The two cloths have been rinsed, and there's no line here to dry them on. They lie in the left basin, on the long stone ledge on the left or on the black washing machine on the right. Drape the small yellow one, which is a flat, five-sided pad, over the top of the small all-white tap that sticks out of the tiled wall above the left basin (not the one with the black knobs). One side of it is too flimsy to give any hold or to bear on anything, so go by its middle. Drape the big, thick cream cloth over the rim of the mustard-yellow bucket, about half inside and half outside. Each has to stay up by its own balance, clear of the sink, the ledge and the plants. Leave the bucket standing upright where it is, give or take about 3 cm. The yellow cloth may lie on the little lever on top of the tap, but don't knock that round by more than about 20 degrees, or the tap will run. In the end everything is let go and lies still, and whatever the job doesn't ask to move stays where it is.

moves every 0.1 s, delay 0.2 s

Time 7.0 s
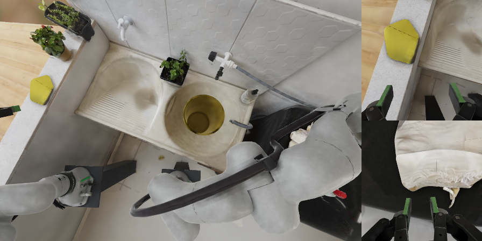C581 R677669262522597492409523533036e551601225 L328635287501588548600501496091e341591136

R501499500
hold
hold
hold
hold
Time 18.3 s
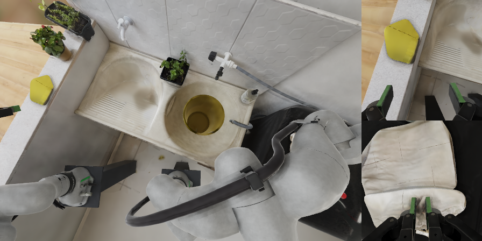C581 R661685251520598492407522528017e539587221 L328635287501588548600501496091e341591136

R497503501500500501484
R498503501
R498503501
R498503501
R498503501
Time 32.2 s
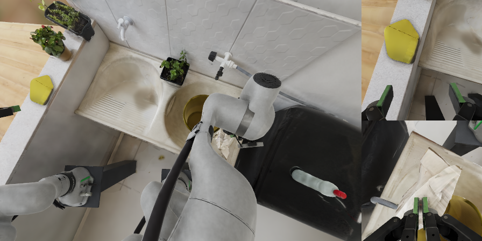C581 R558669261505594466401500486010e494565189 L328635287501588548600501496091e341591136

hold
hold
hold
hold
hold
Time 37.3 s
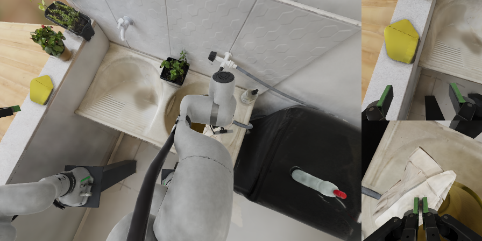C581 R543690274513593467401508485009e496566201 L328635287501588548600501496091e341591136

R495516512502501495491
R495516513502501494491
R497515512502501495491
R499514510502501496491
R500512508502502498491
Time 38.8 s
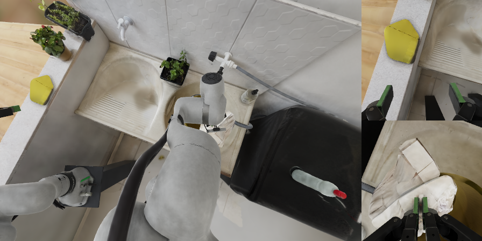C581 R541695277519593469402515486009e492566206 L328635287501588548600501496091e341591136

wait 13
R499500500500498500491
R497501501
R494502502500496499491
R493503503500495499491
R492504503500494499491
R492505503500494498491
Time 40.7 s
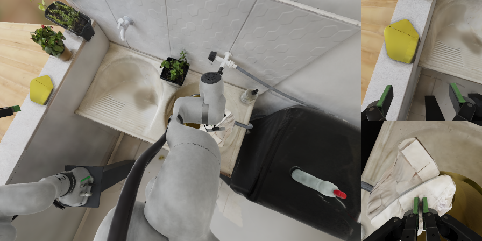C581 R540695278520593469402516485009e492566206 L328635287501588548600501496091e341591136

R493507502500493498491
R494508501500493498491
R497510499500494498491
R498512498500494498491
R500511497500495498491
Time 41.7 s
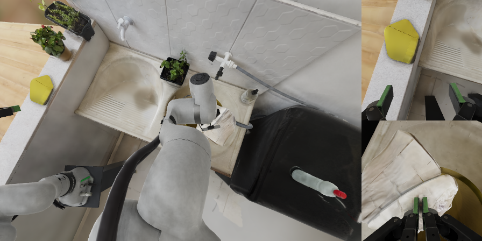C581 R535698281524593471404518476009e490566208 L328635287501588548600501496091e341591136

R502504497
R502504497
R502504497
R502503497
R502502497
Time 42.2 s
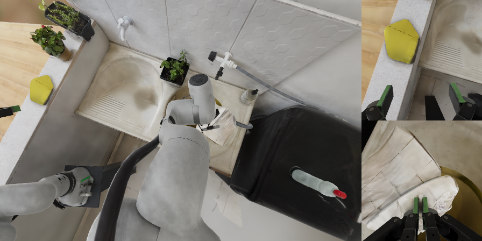C581 R535699281525593472405518476009e490567208 L328635287501588548600501496091e341591136

R502501497
R501500498
hold
hold
hold
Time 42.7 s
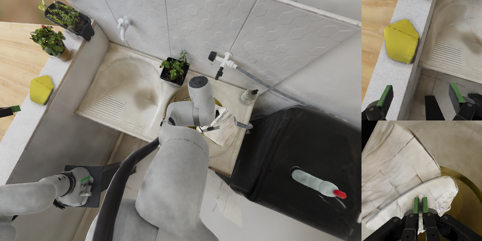C581 R535700280525593473405519475009e489566208 L328635287501588548600501496091e341591136

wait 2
R502499498
R504498497
R506498495
R507498493
R506498494
R505499495
R503500496
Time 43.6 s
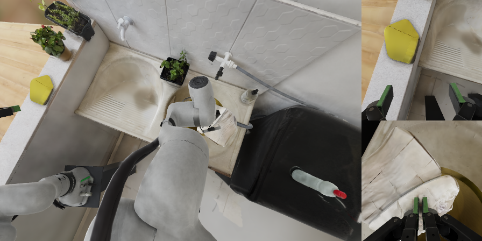C581 R537699279526593473405519474009e489566207 L328635287501588548600501496091e341591136

R502500497
R502500497
R502500497
R501500497
R500500498
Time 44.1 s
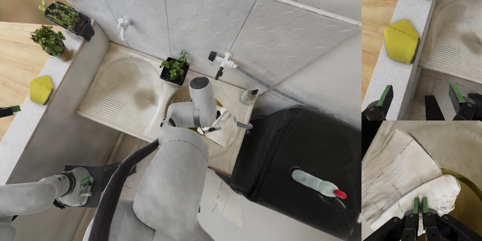C581 R537699279526592472405519474009e488566207 L328635287501588548600501496091e341591136

hold
R497500501
R497500501
R497500501
R498500500
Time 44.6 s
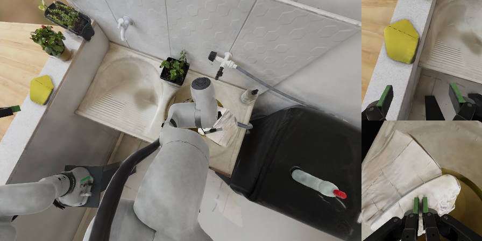C581 R538699278526593472405519474009e488566207 L328635287501588548600501496091e341591136

hold
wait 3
R500498500
R500495500
R500492500
R500490500
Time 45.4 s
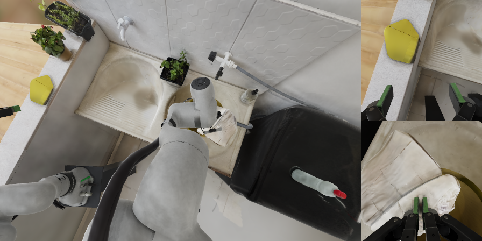C581 R537699278525593473405519475009e488566207 L328635287501588548600501496091e341591136

R499489500
R499489499
R499491499e488501499
R499493499e490501501
R500495499
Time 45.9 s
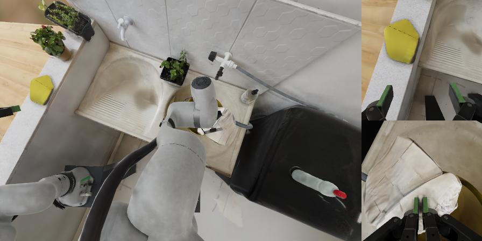C581 R537696279525593474405519475009e486566205 L328635287501588548600501496091e341591136

R500497499
R500498499
R499498499
R499498500
R500497501
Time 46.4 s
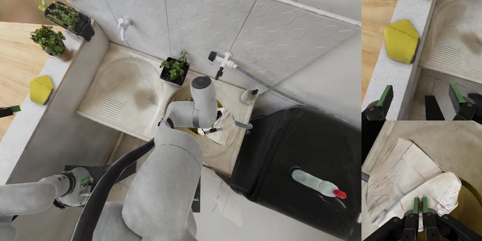C581 R537696278526593473405519475009e484566205 L328635287501588548600501496091e341591136

R500497502
R500498503
R500499503
R500499502
R500500502
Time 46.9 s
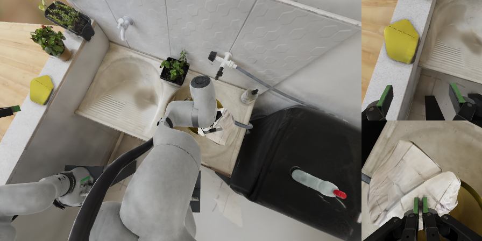C581 R537695278526592472405519475009e483566205 L328635287501588548600501496091e341591136

hold
hold
hold
hold
hold
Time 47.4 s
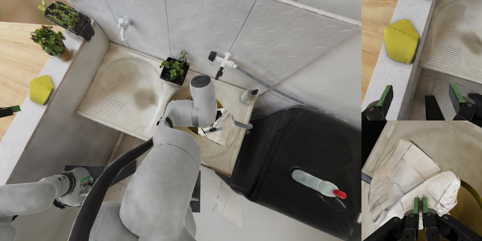C581 R537695278526592472405519475009e483566205 L328635287501588548600501496091e341591137

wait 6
R500501501500500500514 L499500502500504500500
R501501501500500500505 L498501504500508500500
R501501500500500500512 L496502508500515500500
R501501500500500500510 L496502513500521500500
R501502499500500500512 L496502517500525500500
R501502499500500499507e492501503 L495502520500528501500
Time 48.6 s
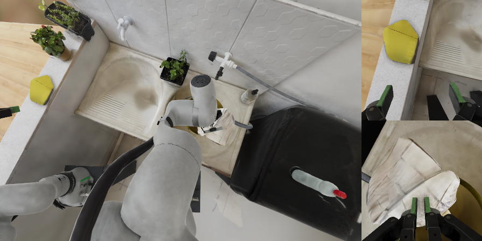C581 R537695279525593472405518475021e483566206 L327636287505588548599502486091e337590138

R502501499500500499510e490502504 L494502522501529501500
R501501499500499499505 L493503522501529502500
R499494502 L492503522500529502500
R496486504 L492503521500529503500
R494478506 L491503520500529503500
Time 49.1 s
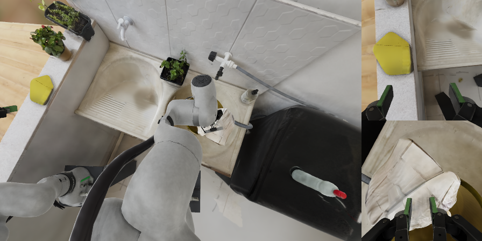C581 R537696278525593471405517474033e482567206 L325637292522587545589502453091e325586144

R493472505e463505493 L491503518499529503500
R491468503499499499500e459506492 L491503517498530503500
R490467502499497498500 L491503516498530503500
R490464500499494499500 L490503517498530503500
R489462499499492500500 L490504517499530503500
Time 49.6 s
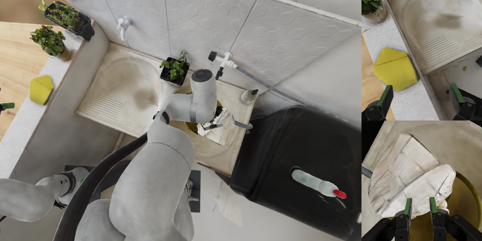C581 R535689282523594474405516474033e478567205 L323638298533587537570504428091e315581154

R485460498499489502507 L490505518499530502500
R484458498499486504507 L490507518499530502500
R483458498500484505509 L489508519498530502500
R482459497500484505500 L490509520498530502500
R482460497500484505506 L489510522498530502500
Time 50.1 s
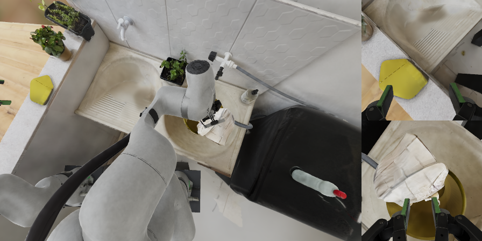C581 R530675284523595477409512459041e467569199 L319641304543588523536507407091e306577170

R481461496500484506500 L490510523499530501500
R482464496500485506505 L489511523499529501493
R484468496501486505500 L488512523499529501493
R488478496500491504500 L487513523499529502493
R492487495500495502500 L487514524499529502500
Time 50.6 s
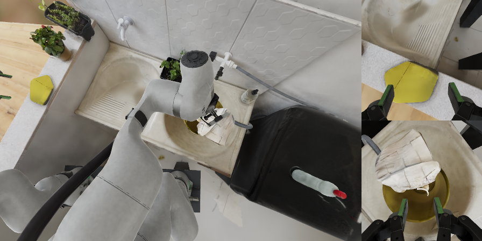C581 R525663285521596482419506442050e463570192 L315646311547588507501507400083e303574189

R495494494 L487514524499530503494
R496497494 L487513524499530503500
R496497494 L491517519500527502495
R496497494 L493521514500523502500
R497497495 L495523508500519501500
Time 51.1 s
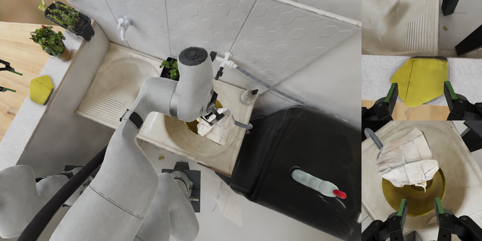C581 R524660285520597483422505438050e462571190 L312654320544589491467507406077e302575208

R498498496 L497520504499515499500
R499499497 L500517501499510498500
R499501498 L501515500499507498500
R500502499 L502513499499505498500
R501502499 L502512499499504499500
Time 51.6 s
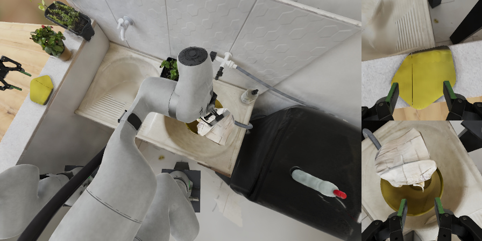C581 R523659284520597483422505438050e461571189 L312661322541590484452506412075e299578216

R501502499 L502513498500504499500
R501502500 L502514498500503500500
L503515499500503500500
L502514500
L501512502
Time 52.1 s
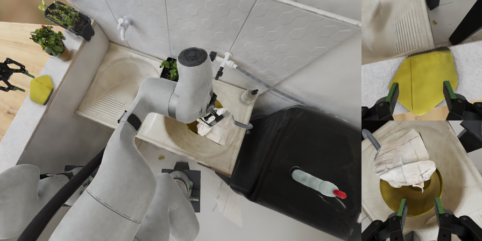C581 R523659284519597483422505438050e461571189 L313664321541589482451505413075e298579217

L500510503
L500508503
L499507503
L499507503
L500506503
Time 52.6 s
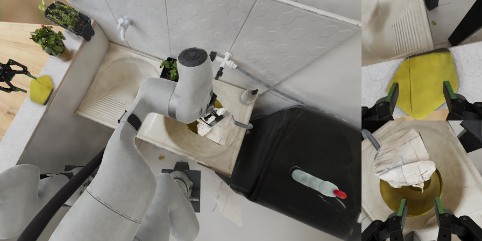C581 R523659284519597483422505438050e461571189 L313665320541589482450505414075e297579217

L500505502
L500502501
hold
hold
hold
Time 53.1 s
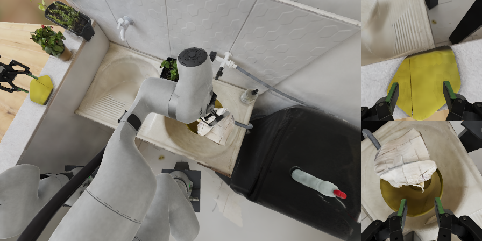C581 R523659284520597483422505438050e461571189 L313667321541589482449506414075e296580217

hold
L501501499
L502503497
L503505497499500501500
L504507495499499502500
L505508495
L505507495498499502500
L505507494498499503500
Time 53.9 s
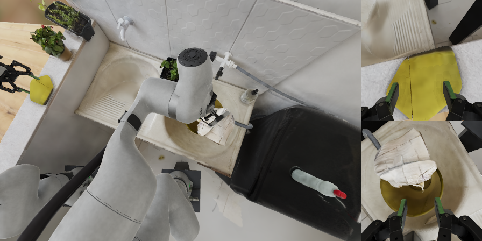C581 R523659284520597483422505438050e461571189 L314668321541589482449506414075e296580217

L505507494498498503500
L505507494498498503500
L505507494498497504500
L505507494498497504500
L505506494498497504500
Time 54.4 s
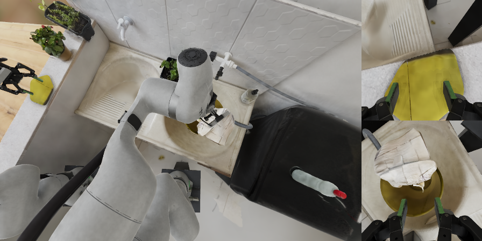C581 R523659284520597483422505438050e461571189 L316671320540589481448505415075e296580217

L504506494498497504500
L504507493498497504500
L503507493498497504500
L503507493498497504500
L503508493498498504500
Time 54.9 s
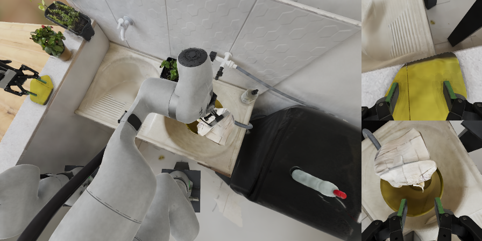C581 R523659284520597483422505438050e461571189 L318674319540590480448504414075e296580217

L503507493498498504500
L503508494498498504500
L503508494498497503500
L503508494498497503500
L504509494498497503500
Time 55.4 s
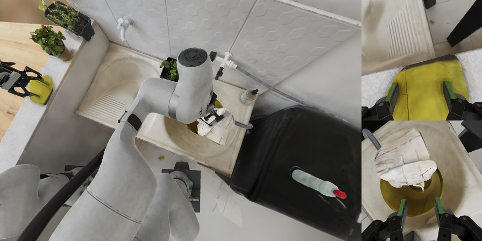C581 R523659284520597483422505438050e461571189 L319676318539590480448503414075e296580217

L505511493498498503500
L500500500500500500500
L500500500
hold
hold
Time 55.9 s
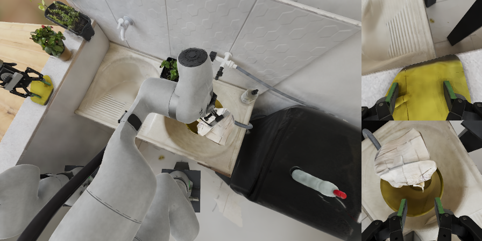C581 R523659284520597483422505438050e461571189 L319678318538590480449503414075e296580217

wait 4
L501501500
L501502499
L502503499
L502504499500500500460
L503505498500500500460
L503506498500500500460
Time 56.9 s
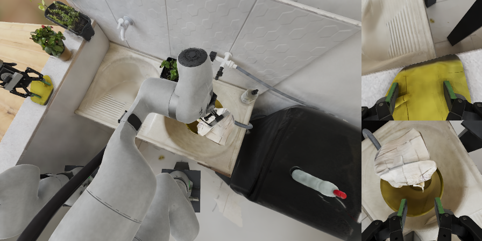C581 R523659284520597483422505438050e461571189 L319678318538590480449503414074e296580217

L502509495499500500460
L504512494499500500460
L508512498500500500460
L508512498500500500460
L508512498500500500460
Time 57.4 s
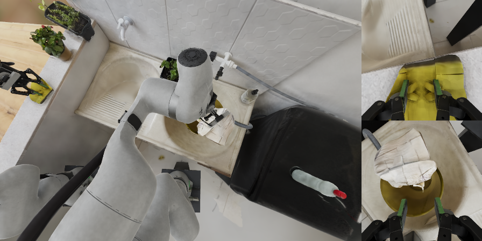C581 R523659284520597483422505438050e461571189 L318676318538590480449503414044e295581217

L507512498
L507511498
L507511498
L507511498
L507511498
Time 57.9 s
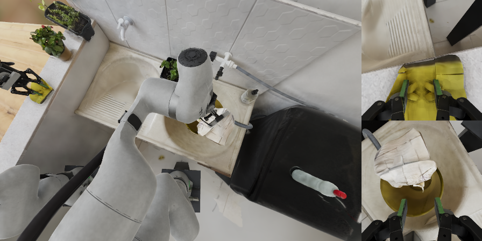C581 R523659284520597483422505438050e461571189 L318676318538590480449503414044e295581217

L507511498
L507511498
L507511498
L500500500
hold
L500499500
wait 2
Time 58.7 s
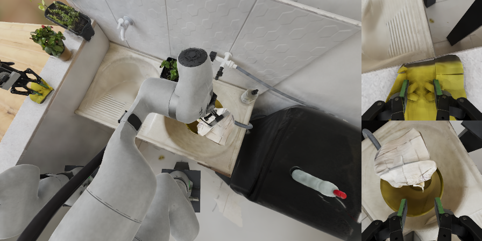C581 R523659284520597483422505438050e461571189 L318676318538590480449503414044e295581217

hold
hold
hold
hold
hold
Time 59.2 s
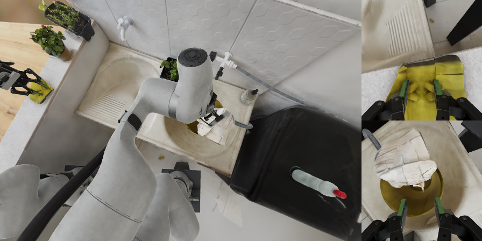C581 R523659284520597483422505438050e461571189 L318676318538590480449503414044e295581217

hold
hold
hold
hold
hold
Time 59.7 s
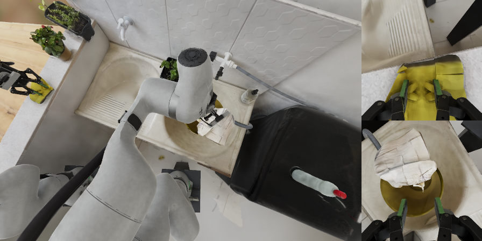C581 R523659284520597483422505438050e461571189 L318676318538590480449503414044e295581217

hold
hold
hold
hold
hold
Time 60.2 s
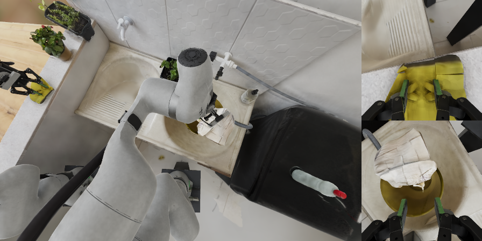C581 R523659284520597483422505438050e461571189 L318676318538590480449503414044e295581217

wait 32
L500501498
L500501498
L500501498
L500501498
L501490498499499500490
L502479498499498500490
L504465498498496500490
L507453497497493500490
L515448497497489499490
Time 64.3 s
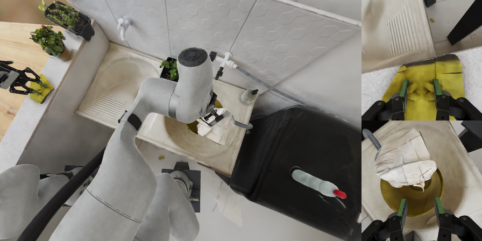C581 R523659284520597483422505438050e461571189 L318674319538591481448503414043e296580216

L522448496496486499460
L531455496496483500464
L538463497496481501464
L536473497496482501464
L539482498496481501490
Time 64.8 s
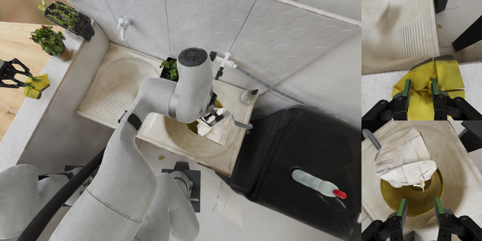C581 R523659284520597483422505438050e461571189 L325657321543589486460505408037e298578212

L542488501497479501490
L538493501498481501490
L540494502498480501490
L541494503498479500490
L537496503498480500490
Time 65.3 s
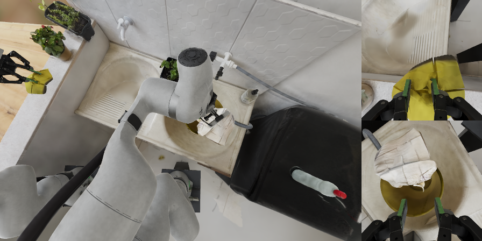C581 R523659284520597483422505438050e461571189 L340647323545589496482504402037e304574207

L540496504498480499490
L542496506498478499490
L538499505497481499490
L539500508497480499490
L541501511497479499490
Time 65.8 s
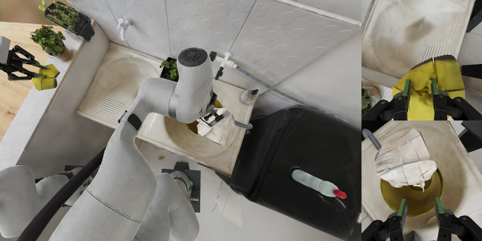C581 R523659284520597483422505438050e461571189 L353641326545589506502506400036e307572204

L536503510497481499490
L537504512497480499490
L538505515497478499490
L533506514497480499490
L535508516497480500490
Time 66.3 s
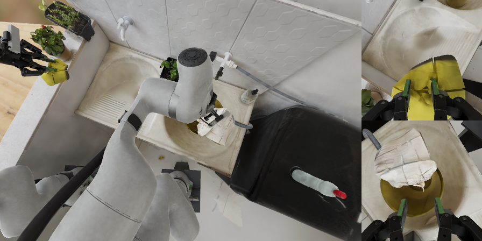C581 R523659284520597483422505438050e461571189 L368636332544588517525506403036e313570204

L536510520497479500490
L532511519498481500490
L533512523498480500490
L534511527497478500490
L530511526497480500490
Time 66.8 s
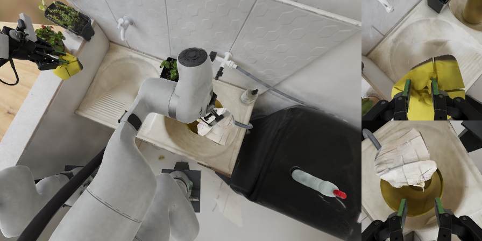C581 R523659284520597483422505438050e461571189 L381634338541587527545507411036e321568206

L531512530497480500490
L532514534497479500490
L529515533498480500490
L531517536498479501490
L533518538498479501490
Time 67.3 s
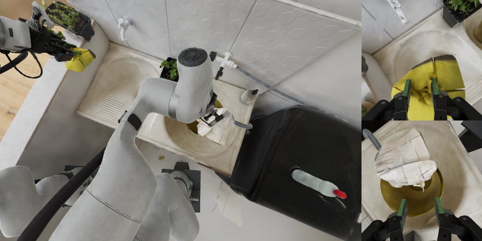C581 R523659284520597483422505438050e461571189 L392633347536586536563506423036e334567211

L531518537498480500490
L532518539498479500490
L532519540498478500490
L530519538498479500490
L527519536498481500490
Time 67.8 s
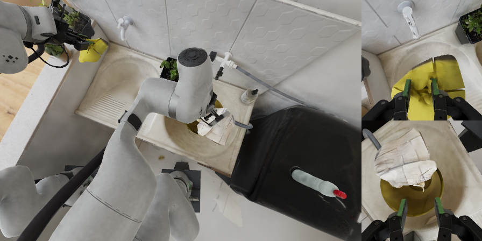C581 R523659284520597483422505438050e461571189 L403633357528586542577506436036e347568217

L523520532498484500490
L519520528498486500490
L514520524497487500490
L511520520497489500490
L507520515496491500490
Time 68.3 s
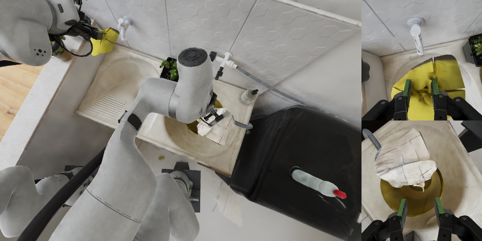C581 R523659284520597483422505438050e461571189 L413633367520585548587507451036e361573223

L505521512495492500490
L504522510495493500490
L504522510495493499490
L505522509495493499490
L504523508495493499490
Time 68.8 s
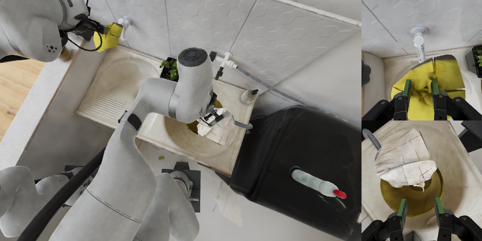C581 R523659284520597483422505438050e461571189 L416632372517584551590508458036e367576226

L503523506495494500490
L501523504494495500490
L499523502494496500490
L497522502494497500490
L497523501495497499490
